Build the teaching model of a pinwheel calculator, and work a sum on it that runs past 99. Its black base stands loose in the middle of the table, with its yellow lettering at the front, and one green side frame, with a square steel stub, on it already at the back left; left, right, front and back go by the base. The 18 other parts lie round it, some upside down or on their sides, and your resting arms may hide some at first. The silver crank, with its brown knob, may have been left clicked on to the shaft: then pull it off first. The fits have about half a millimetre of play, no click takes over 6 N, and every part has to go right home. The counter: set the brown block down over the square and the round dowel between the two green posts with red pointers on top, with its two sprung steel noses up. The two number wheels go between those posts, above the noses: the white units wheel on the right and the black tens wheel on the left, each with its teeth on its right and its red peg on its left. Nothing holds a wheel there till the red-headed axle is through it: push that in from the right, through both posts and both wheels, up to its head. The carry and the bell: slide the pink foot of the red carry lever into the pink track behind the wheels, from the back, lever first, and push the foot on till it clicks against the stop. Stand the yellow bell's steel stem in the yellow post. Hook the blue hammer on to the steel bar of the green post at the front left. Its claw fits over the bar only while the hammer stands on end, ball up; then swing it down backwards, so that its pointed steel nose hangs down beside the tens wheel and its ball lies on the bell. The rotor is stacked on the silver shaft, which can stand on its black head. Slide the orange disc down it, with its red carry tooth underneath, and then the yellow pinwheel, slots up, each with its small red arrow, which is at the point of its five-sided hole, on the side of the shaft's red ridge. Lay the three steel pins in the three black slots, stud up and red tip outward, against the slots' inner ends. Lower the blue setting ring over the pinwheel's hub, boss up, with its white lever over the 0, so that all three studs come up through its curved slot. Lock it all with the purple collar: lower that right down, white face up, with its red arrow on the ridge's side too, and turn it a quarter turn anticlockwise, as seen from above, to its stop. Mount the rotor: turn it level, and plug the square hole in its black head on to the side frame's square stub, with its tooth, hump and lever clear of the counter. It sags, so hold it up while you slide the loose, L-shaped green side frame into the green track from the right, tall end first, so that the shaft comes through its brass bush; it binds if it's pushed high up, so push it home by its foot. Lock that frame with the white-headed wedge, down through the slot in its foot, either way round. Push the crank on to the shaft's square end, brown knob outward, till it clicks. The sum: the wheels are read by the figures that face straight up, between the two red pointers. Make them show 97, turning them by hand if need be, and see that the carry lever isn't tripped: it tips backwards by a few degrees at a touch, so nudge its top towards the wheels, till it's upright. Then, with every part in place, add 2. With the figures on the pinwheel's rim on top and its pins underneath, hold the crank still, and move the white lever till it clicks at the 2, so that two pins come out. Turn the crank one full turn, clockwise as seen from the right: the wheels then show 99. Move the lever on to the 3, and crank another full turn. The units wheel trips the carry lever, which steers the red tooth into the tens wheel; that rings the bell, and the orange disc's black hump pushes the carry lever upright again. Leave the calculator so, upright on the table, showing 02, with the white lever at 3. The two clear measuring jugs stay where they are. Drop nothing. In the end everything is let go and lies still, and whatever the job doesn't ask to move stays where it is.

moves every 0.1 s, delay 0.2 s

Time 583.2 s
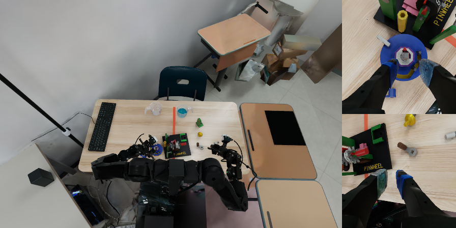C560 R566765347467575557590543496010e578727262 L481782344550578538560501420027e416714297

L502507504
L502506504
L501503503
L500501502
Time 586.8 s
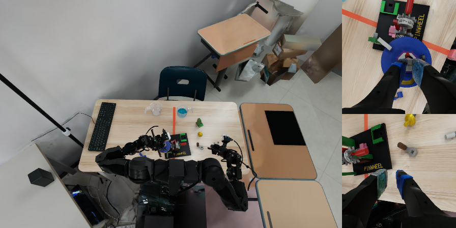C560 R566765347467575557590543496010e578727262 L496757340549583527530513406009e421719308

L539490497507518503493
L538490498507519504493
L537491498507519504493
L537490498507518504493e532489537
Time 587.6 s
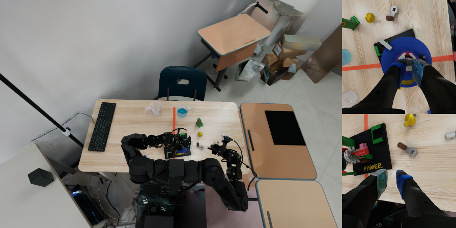C560 R566765347467575557590543496010e578727262 L521754335549586515478529407009e445725333

L520493499504509502493e519486516
L516494499503508502493e515485514
L510495502503505500493
L509496503502503500493
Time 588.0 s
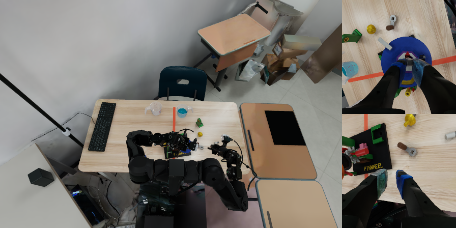C560 R566765347467575557590543496010e578727262 L526753334547587512467531411009e452723338

L509496502502504500493
L510495501502504500493
L509495500502504500493
L509495500502504500493
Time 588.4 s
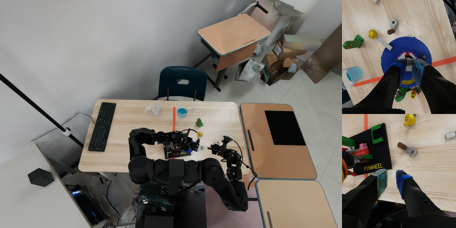C560 R566765347467575557590543496010e578727262 L529753334546588511460532414009e456720340

L508496501502503501493e507490506
L505497501e504491505
L503496502
L502496502
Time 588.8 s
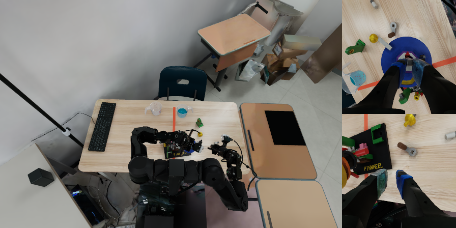C560 R566765347467575557590543496010e578727262 L531753334545589510455532417009e458719342

L503497502
L503497501
L502497501
L502497501
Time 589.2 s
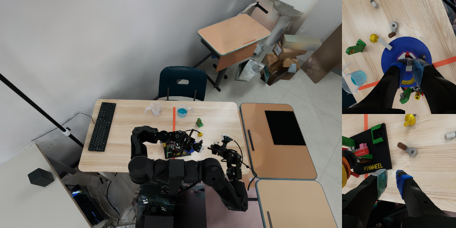C560 R566765347467575557590543496010e578727262 L531753334545589510455532417009e459718342

L501498502
L501498501
hold
hold
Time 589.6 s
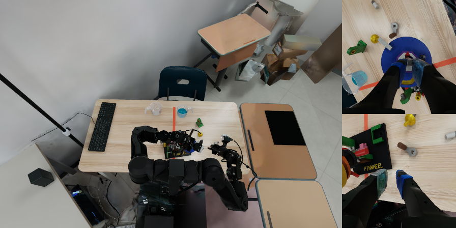C560 R566765347467575557590543496010e577727261 L532752334545589510455533417009e459718342

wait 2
R496499499505500500536
R492498497509499499536
R486497493513498497522
R483494493517498496505
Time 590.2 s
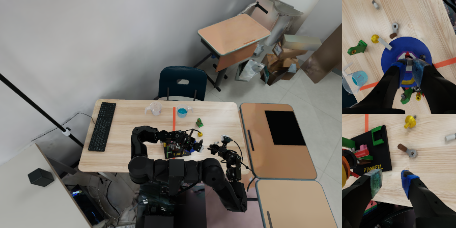C560 R565765347467574559590543497023e577727261 L532752334546588510455533417009e459718342

R481495492517498498500
R480495492517498498500
R481495491517498497500
R480495491516497498500
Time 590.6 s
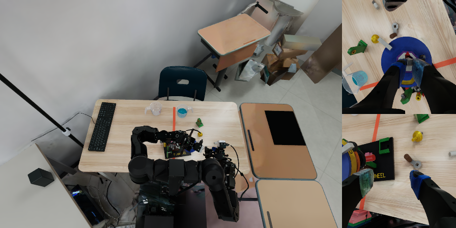C560 R560763345469561573592537508045e566727252 L532752334546588510455533417009e459718342

R481496491516497498500
R482496491517498498500
R482498490516499498500e494487491
R482498491516498498500e505487493
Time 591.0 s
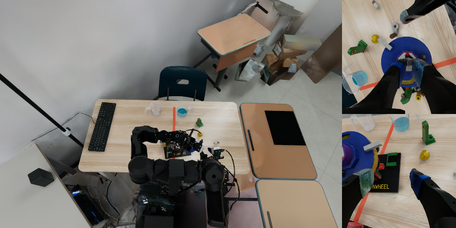C560 R552760342468541585594528521045e553725245 L532752334546588510455533417009e459718342

R481499489515497497500
R483498490515498497500
R490500493508499499500e510496499
R492501495507500499500e515497501
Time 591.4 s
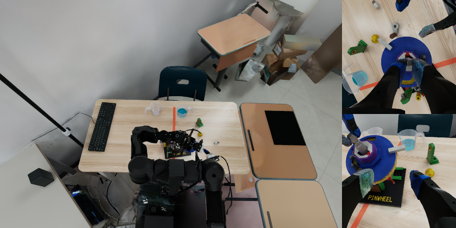C560 R544757338467517593594515531045e550721243 L532752334546588510455533417009e459718342

R490499494510498498500
R489501493509498498500
R494500497506499498500
R495499498505500499500
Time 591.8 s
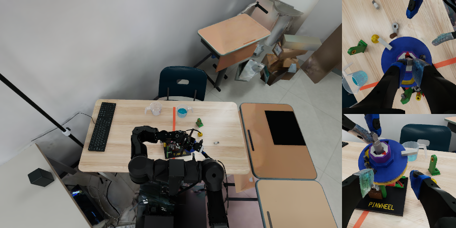C560 R540756336466505594594509534045e552721243 L532752334546588510455533417009e459718342

R494498498506500499500
R493500497506499499500e507503503
R493499497506499499500e508503503
R493500496506499499500
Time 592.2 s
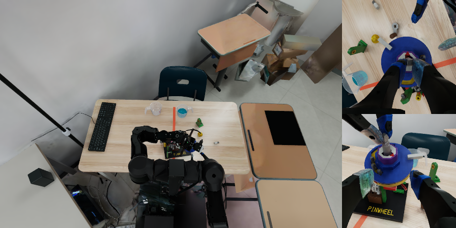C560 R538755335465498594594504535045e552722244 L532752334546588510455533417009e459718342

R496500498504499499500
hold
hold
hold
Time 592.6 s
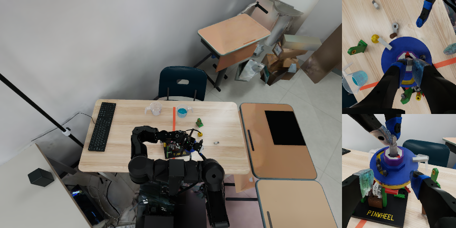C560 R536755334464492593593500536045e553723245 L532752334546588511455533417009e459718342

R499500502
R498500505
R497500507
R496500507
R496500507499501500500
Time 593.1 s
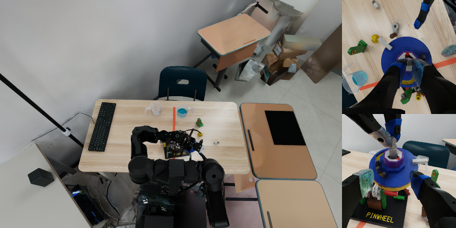C560 R535755335464492593593500536045e553724245 L532752334546588511455533417009e459718342

R497499507
R497498507e507503504
R497498507e509503504
R496498507
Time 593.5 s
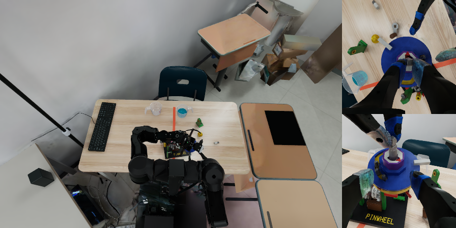C560 R534755337465493593594500535045e553725246 L532752334546588511455533417009e459718342

R497498508
R498498508
R498498506
R498498506
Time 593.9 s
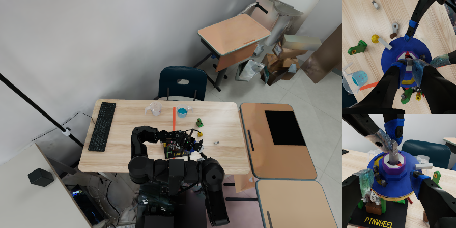C560 R533755340465493593594500535045e554727247 L532752334546588511455533417009e459718342

R497499507
R497498508
R497498507
R499499504e505502503
